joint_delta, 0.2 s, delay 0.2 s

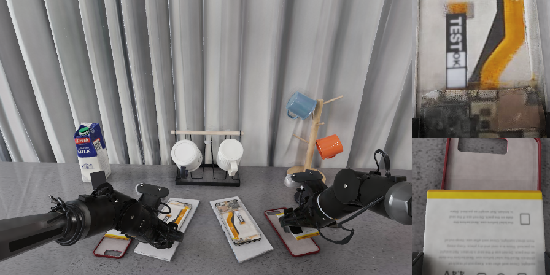R joints 5 106 -78 13 36 -20, 463 -233 58, 53 16 -83, 29 -96 -1, 64. L joints -25 112 -79 6 27 -10, 460 113 23, 55 -16 -82, -29 -96 -1, 67. Camera 5 -8 476, 92 0 -39, 0 -100 0

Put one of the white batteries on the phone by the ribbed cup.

R500497498500490497495 L500500500500500500494
